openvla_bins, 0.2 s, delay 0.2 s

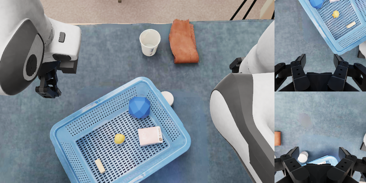R 240 20 660, 3 33 94, 14 93 -34, 85. L -193 -30 666, 0 37 93, -4 93 -37, 60. Camera 891, 0 -35 -94

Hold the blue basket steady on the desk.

109 130 137 133 124 107 255 127 136 137 126 125 117 180
